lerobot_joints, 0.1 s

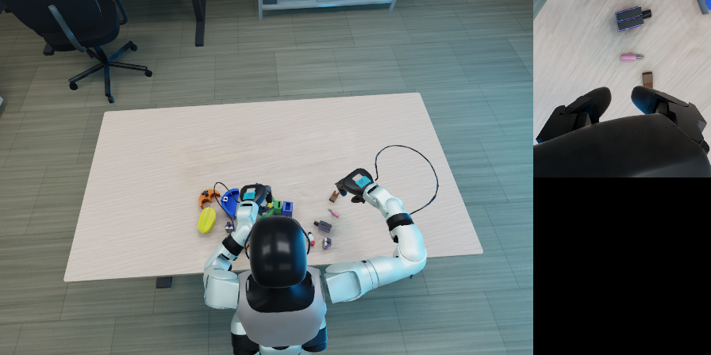R joints -41 -86 37 10 -15 -26 4, 301 -248 175, 0 0 -100, 70 72 0, 21, tips -11 67 126, -10 96 123, -47 42 56. L joints -39 19 -34 -16 60 46 -37, 307 24 127, -3 -42 -91, 94 -32 12, 12, tips 9 71 124, 9 90 127, 46 40 54. Camera -112 27 1105, 47 -1 -88, -5 -100 -2
{"right_j1.pos": -40.9, "right_j2.pos": -86.4, "right_j3.pos": 37.4, "right_j4.pos": 10.0, "right_j5.pos": -14.8, "right_j6.pos": -26.2, "right_j7.pos": 3.6, "right_grip.pos": 22, "right_thumb_x.pos": -10.7, "right_thumb_y.pos": 67.2, "right_thumb_z.pos": 125.5, "right_index_x.pos": -9.8, "right_index_y.pos": 95.9, "right_index_z.pos": 123.3, "right_middle_x.pos": -46.9, "right_middle_y.pos": 42.4, "right_middle_z.pos": 55.6, "left_j1.pos": -39.4, "left_j2.pos": 19.1, "left_j3.pos": -33.5, "left_j4.pos": -15.6, "left_j5.pos": 59.7, "left_j6.pos": 45.9, "left_j7.pos": -36.8, "left_grip.pos": 13, "left_thumb_x.pos": 9.4, "left_thumb_y.pos": 70.5, "left_thumb_z.pos": 124.2, "left_index_x.pos": 9.5, "left_index_y.pos": 90.2, "left_index_z.pos": 127.4, "left_middle_x.pos": 45.8, "left_middle_y.pos": 39.6, "left_middle_z.pos": 54.2}

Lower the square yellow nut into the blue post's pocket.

{"right_j1.pos": -40.9, "right_j2.pos": -86.4, "right_j3.pos": 37.4, "right_j4.pos": 10.0, "right_j5.pos": -14.8, "right_j6.pos": -26.2, "right_j7.pos": 3.6, "right_grip.pos": 28, "right_thumb_x.pos": -10.6, "right_thumb_y.pos": 67.7, "right_thumb_z.pos": 125.5, "right_index_x.pos": -9.6, "right_index_y.pos": 95.0, "right_index_z.pos": 123.0, "right_middle_x.pos": -46.9, "right_middle_y.pos": 42.4, "right_middle_z.pos": 55.5, "left_j1.pos": -43.6, "left_j2.pos": 9.8, "left_j3.pos": -32.4, "left_j4.pos": -7.2, "left_j5.pos": 57.8, "left_j6.pos": 50.4, "left_j7.pos": -35.0, "left_grip.pos": 0, "left_thumb_x.pos": 9.4, "left_thumb_y.pos": 70.5, "left_thumb_z.pos": 124.2, "left_index_x.pos": 9.5, "left_index_y.pos": 90.5, "left_index_z.pos": 127.5, "left_middle_x.pos": 45.8, "left_middle_y.pos": 39.6, "left_middle_z.pos": 54.2}
